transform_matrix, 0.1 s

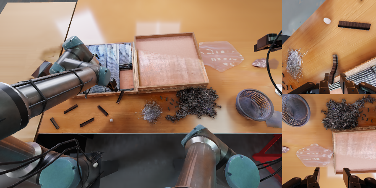R 367 -372 426, 47 -1 -88, 2 100 -1, 48. L 405 179 74, -28 -44 -85, 41 75 -52, 25. Camera 48 24 787, 42 1 -91, -1 -100 -2
right matrix: -0.881 0.020 0.473 0.367 0.015 1.000 -0.014 -0.372 -0.473 -0.005 -0.881 0.426; gripper: 0.048
left matrix: -0.865 0.415 -0.282 0.405 0.501 0.745 -0.440 0.179 0.028 -0.522 -0.852 0.074; gripper: 0.025

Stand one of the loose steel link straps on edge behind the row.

left matrix: -0.876 0.441 -0.197 0.396 0.483 0.816 -0.318 0.172 0.020 -0.374 -0.927 0.065; gripper: 0.026
